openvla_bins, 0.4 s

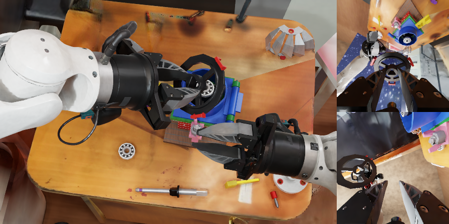R 58 48 760, -98 -19 -11, -21 68 70, 30. L 34 -43 703, 76 -3 65, -41 -79 45, 27. Camera 924, 0 -39 -92

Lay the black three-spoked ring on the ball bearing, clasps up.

128 128 128 128 128 128 95 135 119 140 121 105 144 0
